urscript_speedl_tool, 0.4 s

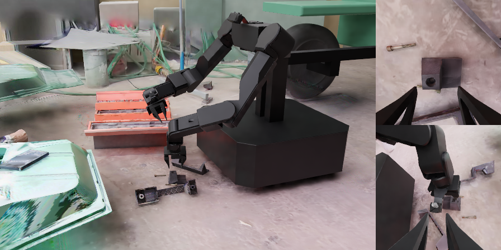R -120 643 1842, 42 52 -74, -89 37 -24, 23. L -60 839 1732, 0 98 18, 100 -1 6, 56. Camera 925, 0 34 94, 100 0 0

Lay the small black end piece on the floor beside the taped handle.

speedl(in_tool([0.004, -0.005, -0.028, 0.04, 0.13, 0.09]), a=5) # right
rq_move(179) # right
speedl(in_tool([-0.002, -0.005, 0.000, 0.00, -0.01, 0.00]), a=5) # left
rq_move(113) # left
